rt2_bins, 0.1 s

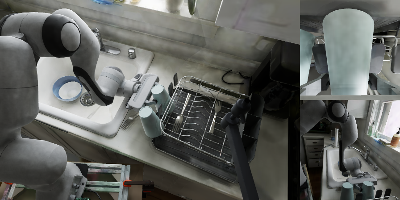R 351 -367 121, -35 -89 30, 93 -37 0, 67. Camera -113 -349 848, 51 2 -86, 4 -100 0

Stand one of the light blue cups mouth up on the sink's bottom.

0 127 129 131 132 127 126 50
